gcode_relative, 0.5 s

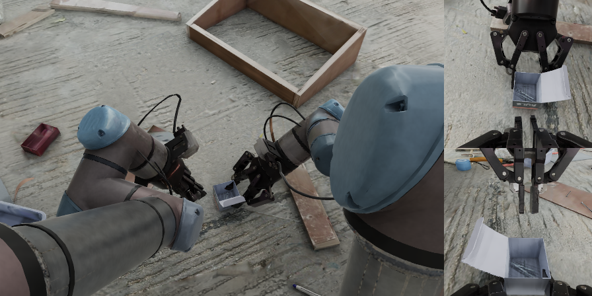R 498 -20 19, -18 72 -67, 97 24 0, 46. L 481 62 72, 11 -46 -88, -95 -30 4, 12. Camera 59 38 759, 62 -4 -78, -7 -100 0

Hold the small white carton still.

T1 G91 G1 X0.0 Y0.0 Z0.0 A0.0 B0.0 C0.0 S46.6
T2 G91 G1 X75.1 Y64.3 Z-30.5 A15.3 B3.9 C6.6 S12.2
